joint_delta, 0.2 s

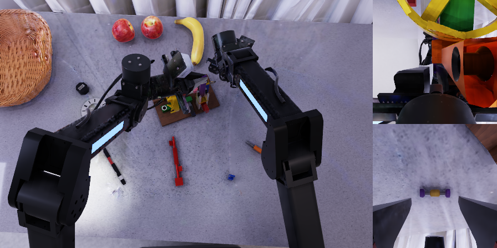R joints 13 153 127 -41 22 39, 587 -173 35, 43 -26 -86, 51 86 0, 67. L joints -19 133 82 29 50 17, 496 -56 169, 32 -92 -25, 95 32 1, 6. Camera 156 -5 766, 34 -1 -94, -3 -100 0

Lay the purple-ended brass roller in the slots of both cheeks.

R492519510515490487501 L500500500500500500494
